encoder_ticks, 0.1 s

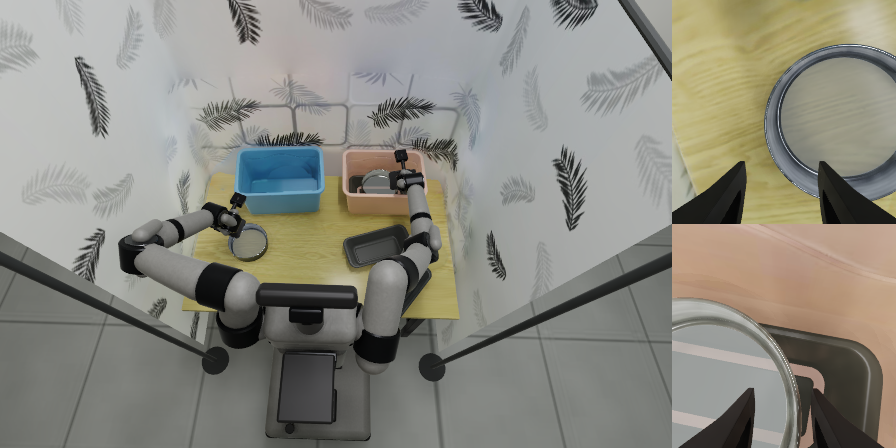R joints -38 23 -20 -56 29 41 -15, 644 -287 113, 60 15 -78, 22 -98 -2, 31. L joints -69 63 -92 -96 88 34 19, 395 315 136, 32 9 -94, -29 -94 -19, 40. Camera -185 -43 1275, 47 -1 -88, 2 -100 2
1615,2313,1821,1410,2380,2513,1872,31,1260,2764,1001,955,3045,2433,2266,40

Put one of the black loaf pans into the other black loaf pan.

1565,2351,1811,1350,2436,2617,1886,32,1260,2764,1001,955,3045,2433,2266,40
